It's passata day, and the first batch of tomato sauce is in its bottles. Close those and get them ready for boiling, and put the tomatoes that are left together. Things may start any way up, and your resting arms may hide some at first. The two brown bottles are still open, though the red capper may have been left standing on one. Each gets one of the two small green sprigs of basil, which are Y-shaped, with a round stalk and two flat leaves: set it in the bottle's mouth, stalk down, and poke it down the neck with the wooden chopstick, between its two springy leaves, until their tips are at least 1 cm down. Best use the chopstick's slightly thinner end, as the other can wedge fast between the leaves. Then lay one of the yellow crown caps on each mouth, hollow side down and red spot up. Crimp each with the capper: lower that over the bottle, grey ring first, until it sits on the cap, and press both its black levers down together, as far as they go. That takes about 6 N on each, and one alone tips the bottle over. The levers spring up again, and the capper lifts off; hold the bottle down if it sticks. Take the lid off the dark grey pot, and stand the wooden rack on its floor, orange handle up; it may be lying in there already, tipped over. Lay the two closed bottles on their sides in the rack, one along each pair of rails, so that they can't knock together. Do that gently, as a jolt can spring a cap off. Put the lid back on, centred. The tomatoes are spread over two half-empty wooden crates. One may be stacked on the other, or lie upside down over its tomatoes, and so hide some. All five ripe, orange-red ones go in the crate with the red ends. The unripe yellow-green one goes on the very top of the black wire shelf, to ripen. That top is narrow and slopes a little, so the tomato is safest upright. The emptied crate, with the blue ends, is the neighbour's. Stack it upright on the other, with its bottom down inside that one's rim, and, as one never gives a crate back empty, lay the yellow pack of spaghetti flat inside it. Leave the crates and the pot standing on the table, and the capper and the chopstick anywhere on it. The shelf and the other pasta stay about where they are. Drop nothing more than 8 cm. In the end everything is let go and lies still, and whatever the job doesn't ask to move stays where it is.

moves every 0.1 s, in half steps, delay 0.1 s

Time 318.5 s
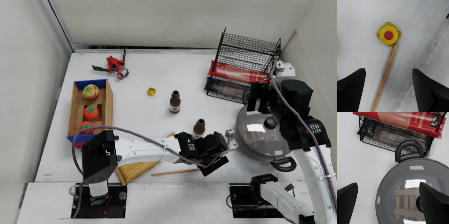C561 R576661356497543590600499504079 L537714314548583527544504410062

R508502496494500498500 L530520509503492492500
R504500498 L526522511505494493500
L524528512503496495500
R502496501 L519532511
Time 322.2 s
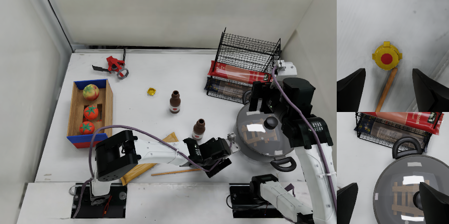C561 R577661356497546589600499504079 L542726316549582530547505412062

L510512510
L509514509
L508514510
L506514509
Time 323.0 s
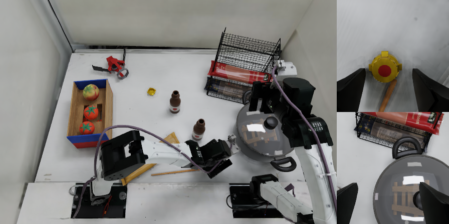C561 R577661356497546589600499504079 L544731317550581531547504412062

L500500507
L500498507
L500498507
L499500504
L499500504
L499498504
L499498504
L499500504
L499500504
L499500504
L499500504
L499500504
L499498504
L499500504
hold
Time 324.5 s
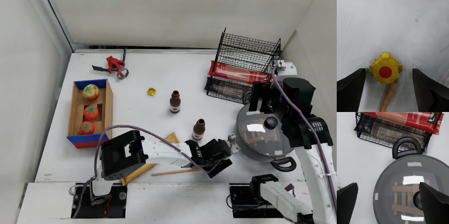C561 R577661356497546589600499504079 L545731317550581531547504412062

hold
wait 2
L500500500500500500495
L500498500500500500495
L500498500500500500490
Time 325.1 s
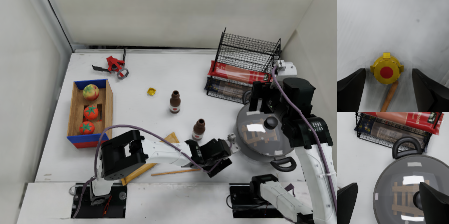C561 R577661356497546589600499504079 L545731318550581531548504412059

L500498500500500500490
L500498500500500500490
L500498500500500500490
L500498500500500500490
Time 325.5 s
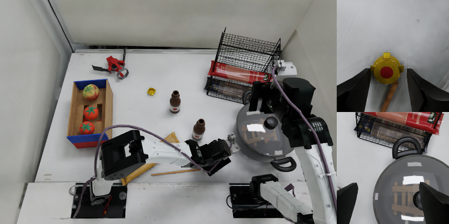C561 R577661356497546589600499504079 L545731318550581531548504412046

L500498500500500500490
L500498500500500500490
L500498500500500500490
L501498498500500500490
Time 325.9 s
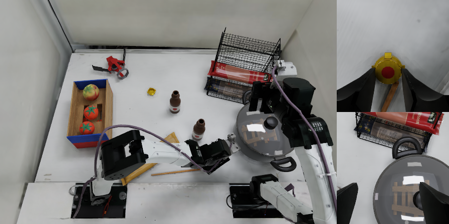C561 R577661356497546589600499504079 L544731318550581531548504412034

L501500498499500502490
L498500499499500502495
L498500499499500502490
L500500497499500502495
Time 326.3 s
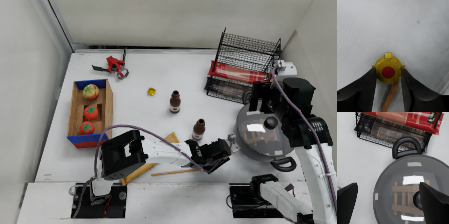C561 R577661356497546589600499504079 L545731318550581531548504412032

L498500499499500502495
L498486499499500502495
L498474499499500502505
L499446494
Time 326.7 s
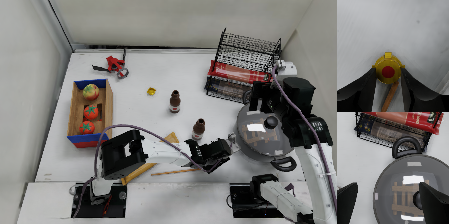C561 R577661356497546589600499504079 L545731318550581531548504412032

L500418493499502502500
L505406493
L506404495500502493500
L502424494500502493500
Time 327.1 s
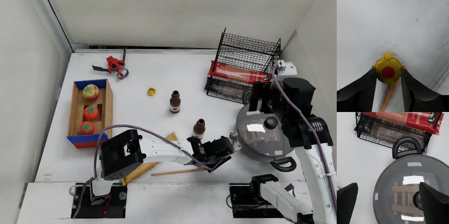C561 R577661356497546589600499504079 L545725318547583531548505412032

L500444493
L503458492
L506462492
L509460494500502493500
